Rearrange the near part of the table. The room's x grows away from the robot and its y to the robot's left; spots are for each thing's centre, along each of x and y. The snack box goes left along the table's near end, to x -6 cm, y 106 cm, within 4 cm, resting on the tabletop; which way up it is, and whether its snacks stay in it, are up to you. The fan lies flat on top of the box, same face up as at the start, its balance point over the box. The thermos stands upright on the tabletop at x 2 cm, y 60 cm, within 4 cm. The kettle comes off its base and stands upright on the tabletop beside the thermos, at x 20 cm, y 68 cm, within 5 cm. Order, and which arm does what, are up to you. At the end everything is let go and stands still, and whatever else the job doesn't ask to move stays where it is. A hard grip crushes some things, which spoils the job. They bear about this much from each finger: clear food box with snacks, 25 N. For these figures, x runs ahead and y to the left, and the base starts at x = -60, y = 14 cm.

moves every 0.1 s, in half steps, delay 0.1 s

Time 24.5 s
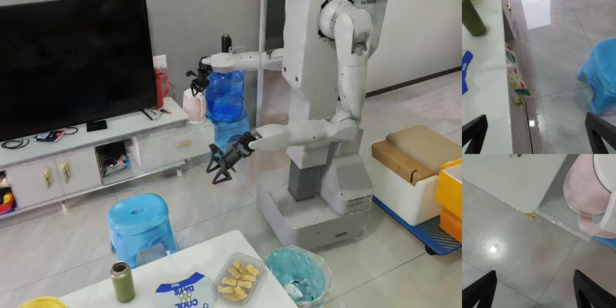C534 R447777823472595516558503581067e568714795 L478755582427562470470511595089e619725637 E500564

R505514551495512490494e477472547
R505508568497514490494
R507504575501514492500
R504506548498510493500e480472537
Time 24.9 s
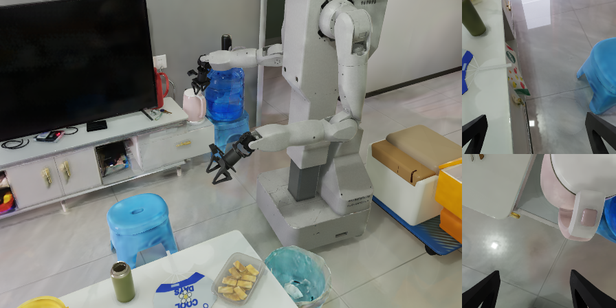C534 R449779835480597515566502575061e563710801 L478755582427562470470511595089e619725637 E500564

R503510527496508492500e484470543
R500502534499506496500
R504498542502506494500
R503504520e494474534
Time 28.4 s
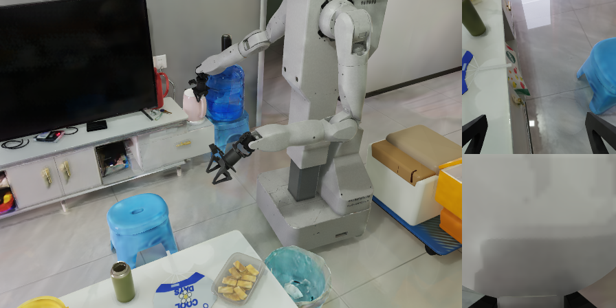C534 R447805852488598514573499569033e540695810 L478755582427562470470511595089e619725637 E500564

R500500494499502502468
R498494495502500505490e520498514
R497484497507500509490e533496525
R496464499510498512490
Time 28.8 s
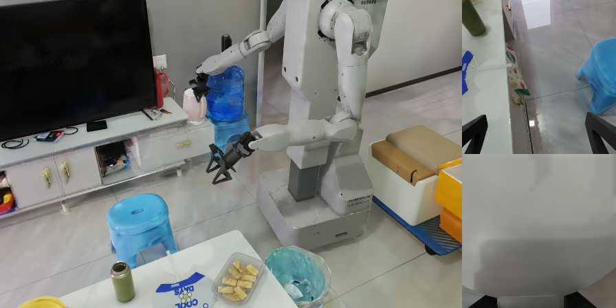C534 R448805851486598516573499568033e544695812 L478755582427562470470511595089e619725637 E500564

R493446502514498514490
R485412512511500510490
R468374524510502512490
R456350522510498512490
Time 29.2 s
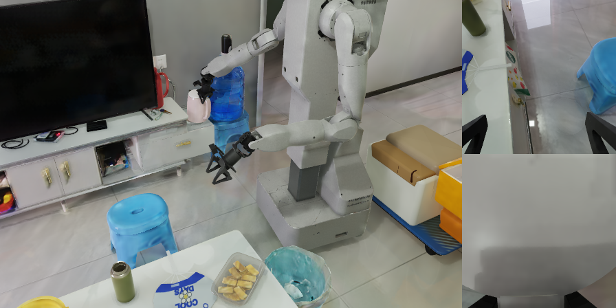C534 R456801845488598516573498568033e555694819 L478755582427562470470511595089e619725637 E500564

R448342513512494515490
R457372482510482514490
R470406459506472513490
R480438461503476510490
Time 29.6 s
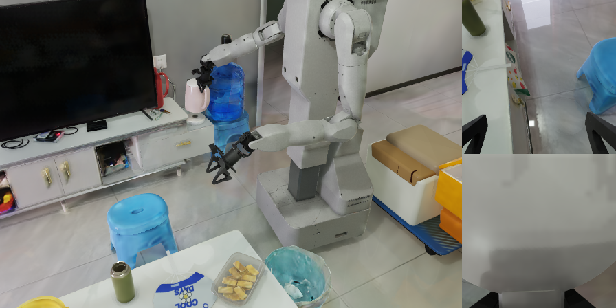C534 R454782841482597518566499575032e563686828 L478755582427562470470511595089e619725637 E500564

R486450457504478508490
R483446458507478509490
R473438463509476512490e496452535
R466432454506476513490e487446536
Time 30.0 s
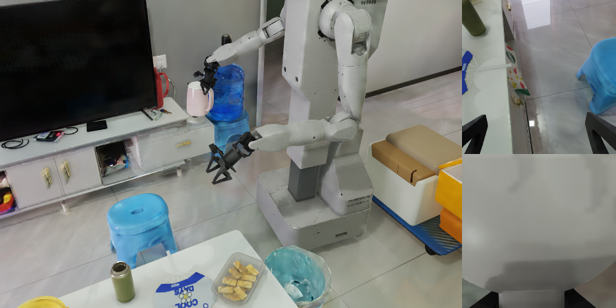C534 R461781830482597513553498585032e568682832 L478755582427562470470511595089e619725637 E500564

R462428446504474512490
R460432451505476515490
R464438447503476514490
R472442443504476512490
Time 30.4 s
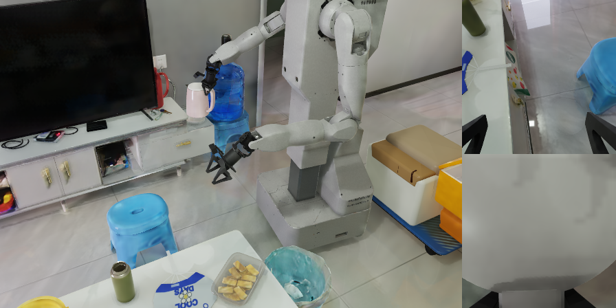C534 R462776818478597509538500592032e568675837 L478755582427562470470511595089e619725637 E500564

R474446448505476510490e480460520
R468448454504480512490e476460519
R460446464503484514490
R452444474503488516490
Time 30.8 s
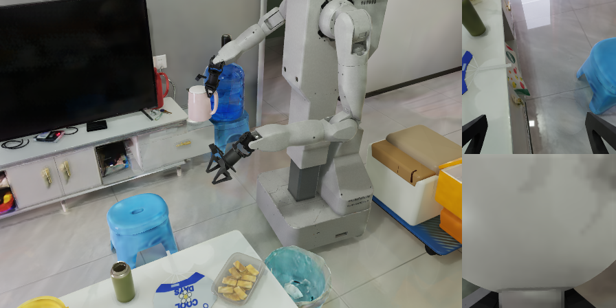C534 R467775808479598506524500597032e567671840 L478755582427562470470511595089e619725637 E500564

R451446478503490516490
R453452483503494514490
R457454484503494514490
R456456486502494513490e478474509
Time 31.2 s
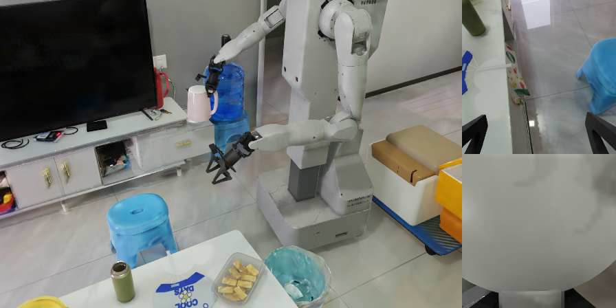C534 R467773804478597505519500598032e566669841 L478755582427562470470511595089e619725637 E500564

R456456486502494513490e475472510
R452454485502494513490
R450452484503494516490
R450454484501496515490
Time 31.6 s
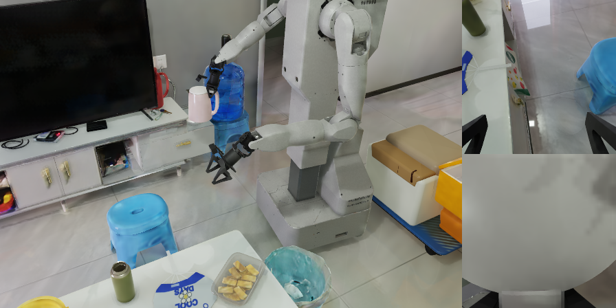C534 R468772802478597504515499599032e565667842 L478755582427562470470511595089e619725637 E500564

R451458489501498515490
R451460493502500513490
R452460497502500513490
R450460497502500513490
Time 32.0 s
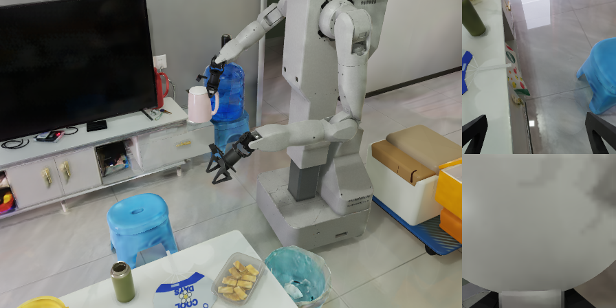C534 R468772801478597504514499599032e565666842 L478755582427562470470511595089e619725637 E500564

R448458496501500515490
R448458496501500515490
R454464498502500513490
R467474498501500509490
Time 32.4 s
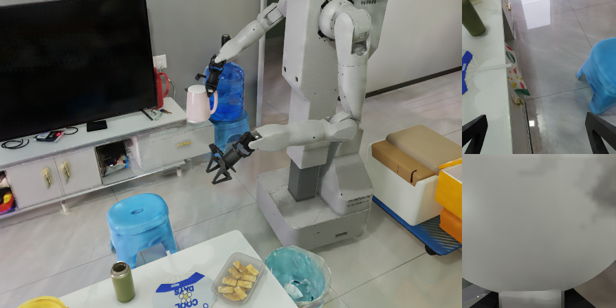C534 R463768801473596504514499599032e564666842 L478755582427562470470511595089e619725637 E500564

R485488499
hold
R509508499
R506506500
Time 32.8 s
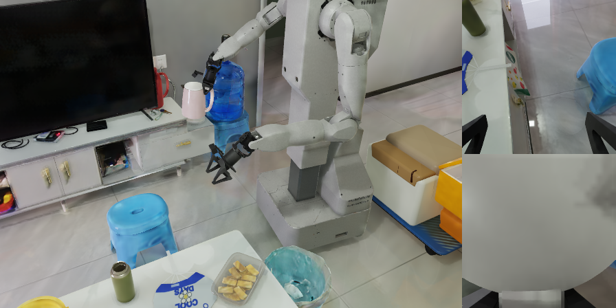C534 R461766801471596505514499599032e563665842 L478755582427562470470511595089e619725637 E500564

R504504501
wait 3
B505499504
B510498509
B515497512
